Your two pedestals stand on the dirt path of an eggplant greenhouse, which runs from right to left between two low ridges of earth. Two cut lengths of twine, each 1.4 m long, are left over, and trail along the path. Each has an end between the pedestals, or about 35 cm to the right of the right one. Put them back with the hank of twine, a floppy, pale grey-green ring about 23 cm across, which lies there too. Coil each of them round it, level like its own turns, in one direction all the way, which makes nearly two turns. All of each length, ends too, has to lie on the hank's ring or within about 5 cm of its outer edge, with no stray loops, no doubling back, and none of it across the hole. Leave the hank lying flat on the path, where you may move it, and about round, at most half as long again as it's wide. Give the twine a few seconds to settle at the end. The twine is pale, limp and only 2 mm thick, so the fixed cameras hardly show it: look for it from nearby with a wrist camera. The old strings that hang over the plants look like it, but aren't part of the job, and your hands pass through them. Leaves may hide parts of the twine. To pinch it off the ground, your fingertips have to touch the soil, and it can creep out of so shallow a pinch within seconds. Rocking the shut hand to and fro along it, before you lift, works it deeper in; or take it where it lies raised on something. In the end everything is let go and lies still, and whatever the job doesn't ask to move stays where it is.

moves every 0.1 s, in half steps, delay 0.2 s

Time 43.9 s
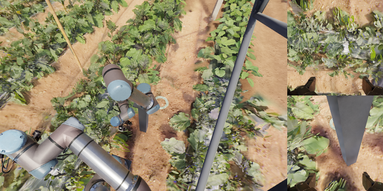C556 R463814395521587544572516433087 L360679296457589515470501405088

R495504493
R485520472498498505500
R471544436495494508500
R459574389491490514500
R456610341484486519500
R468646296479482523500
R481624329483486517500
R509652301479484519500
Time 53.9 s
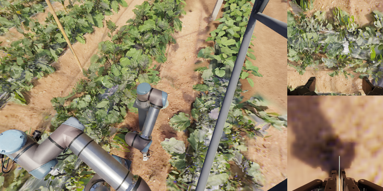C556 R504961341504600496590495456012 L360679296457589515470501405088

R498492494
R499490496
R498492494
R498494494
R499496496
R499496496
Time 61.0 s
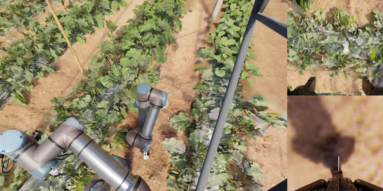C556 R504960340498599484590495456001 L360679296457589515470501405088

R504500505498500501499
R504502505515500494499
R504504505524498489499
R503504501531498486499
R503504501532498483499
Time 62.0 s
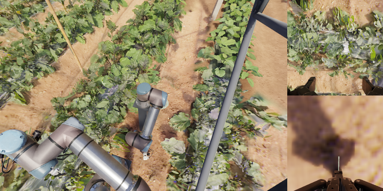C556 R504960340503600493590495456001 L360679296457589515470501405088

R501496502534498483499
R501496502534498483499
R501496502534498483499
R501498502518498491499
R503500501504500499499
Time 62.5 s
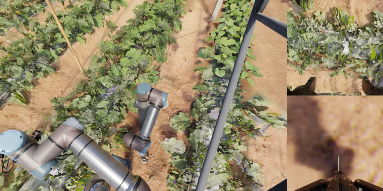C556 R504960340511599511590495456001 L360679296457589515470501405088

R503500501490500506499
R502502499480502510499
R504504505475502512499
R504504505473502513499
R504504505471502513499
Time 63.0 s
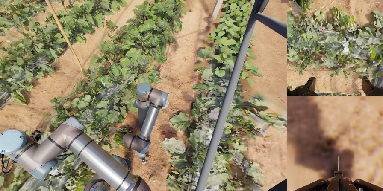C556 R504960340512599512590495456001 L360679296457589515470501405088

R504504505471502513499
R504504505478500511499
R503504507486500508499
R502502506493500505499
R502502506
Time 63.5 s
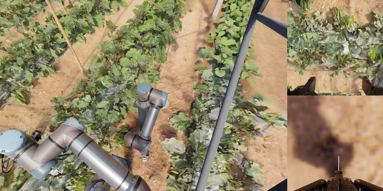C556 R504960340505600498589494456001 L360679296457589515470501405088

R503502503
R503502503
R503502503
hold
hold
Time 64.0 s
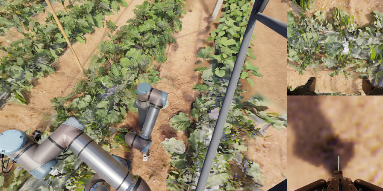C556 R504960340504600496590495456001 L360679296457589515470501405088

hold
hold
hold
hold
R503494507504502499499
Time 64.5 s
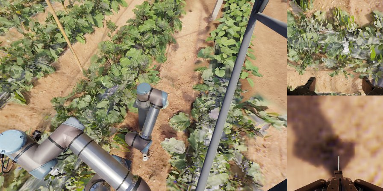C556 R504960340504600496590495456001 L360679296457589515470501405088

R507488512509504496499
R512482521513504495499
R514476525515504494499
R518474530517504493499
R515476528513504495499
R518480530513504495499
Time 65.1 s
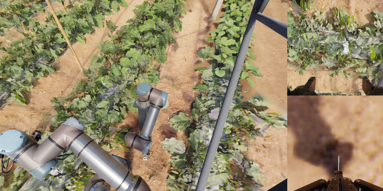C556 R506959343506600501589495454001 L360679296457589515470501405088

R519482531511502496499
R520484535512502498499
R523484536512502498499
R523486538512502498499
R519486533510502498499
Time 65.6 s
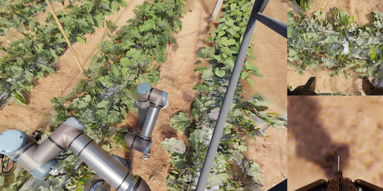C556 R509956348508599508588496452001 L360679296457589515470501405088

R520488535508502499499
R520490535508502499499
R521492537508500499499
R523492538508500499499
R524492540508500499499
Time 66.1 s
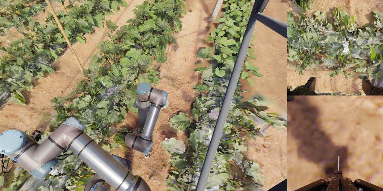C556 R512954354509599513587498451001 L360679296457589515470501405088

R524492540508500499499
R524492540508502499499
R520494535508502499499
R520494535508502499499
R521494537506500500499
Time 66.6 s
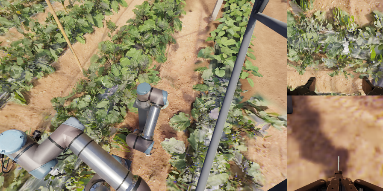C556 R516953360510598517587500451001 L360679296457589515470501405088

R522496541507500502499
R523496543507500502499
R526496544507500502499
R526496544509500501499
R526496546509500501499
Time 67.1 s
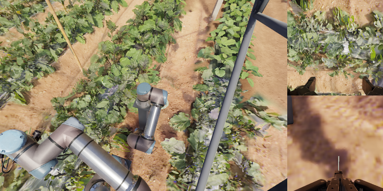C556 R519953366510597521587501451001 L360679296457589515470501405088

R522496539507500502499
R522496541507498502499
R522498541507498502499
R523498543507498502499
R524498544508498503499
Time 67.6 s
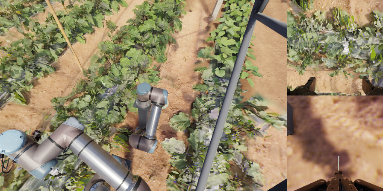C556 R522952372509596524587504451001 L360679296457589515470501405088

R524496546508498503499
R524496546508498503499
R524496546508498503499
R522498541506498504499
R520498541506498504499
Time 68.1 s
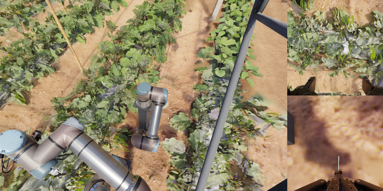C556 R526952378508596528588507452001 L360679296457589515470501405088

R520498541506496504499
R521498543507496506499
R524496544505496507499
R524496544505496507499
R524496546505496507499
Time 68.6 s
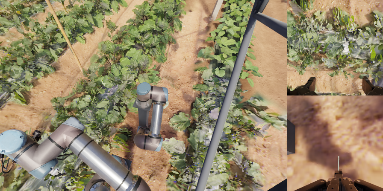C556 R529952384505595531588510454001 L360679296457589515470501405088

R524496544505496507499
R520498540504496505499
R520498540505494507499
R519498542505494507499
R519496544505492507499
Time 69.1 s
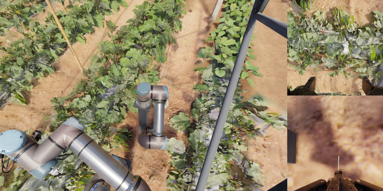C556 R533951390501594534589514456001 L360679296457589515470501405088

R520496546505492509499
R520496546504492509499
R520496546504492509499
R522496545504492509499
R519496538503494507499
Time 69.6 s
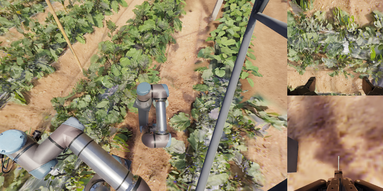C556 R536951397496593536590519460001 L360679296457589515470501405088

R519496538503494507499
R518496536502494506499
R519496538502494506499
R520496540502492506499
R520496541503492507499
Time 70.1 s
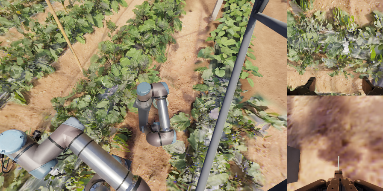C556 R539950403491592537590523463001 L360679296457589515470501405088

R520496541501492508499
R521496543501492508499
R518496536500494506499
R518496536500494506499
R516496537500496504499
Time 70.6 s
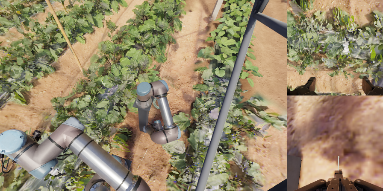C556 R541950410486592538590527467001 L360679296457589515470501405088

R517496538500496504499
R518496540499494503499
R519496542499494503499
R519496544499494503499
R521496543499494503499
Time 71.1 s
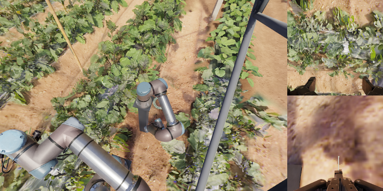C556 R544950416483591538591530470001 L360679296457589515470501405088

R518496536
R518496536
R516496537498496501499
R518496540
R519494542497496499499
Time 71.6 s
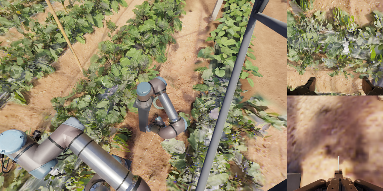C556 R546949422481591537591531472001 L360679296457589515470501405088

R519494542497496499499
R519494542496496500499
R519496544
R516496537496496500499
R516496537
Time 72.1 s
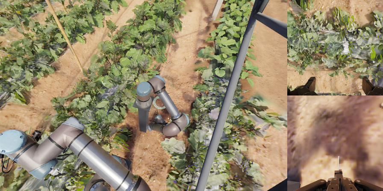C556 R548949429480591535592531474001 L360679296457589515470501405088

R515496539497496497499
R516496541496496495499
R517496543496498495499
R517496545498498494499
R516496545498498494499
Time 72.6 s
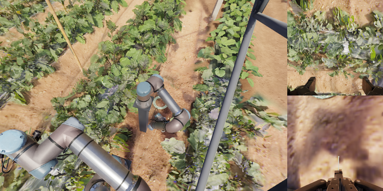C556 R551948435480592533592529475001 L360679296457589515470501405088

R514496546498498494499
R512496542
R509496539498498494499
R510496537
R509496533
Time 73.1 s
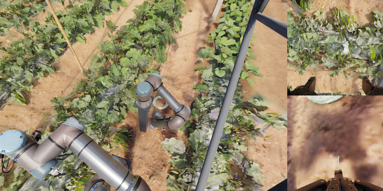C556 R553948441482593532593526475001 L360679296457589515470501405088

R508498531498500494499
R507498529
R506498528
R505498524499498496499
R506498521
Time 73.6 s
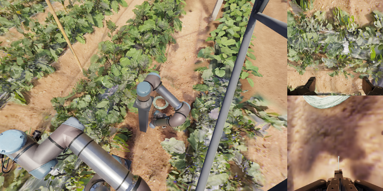C556 R555948446484594531594524476001 L360679296457589515470501405088

R505498519
R505498518499500496499
R506498515
R507498512
R505500513
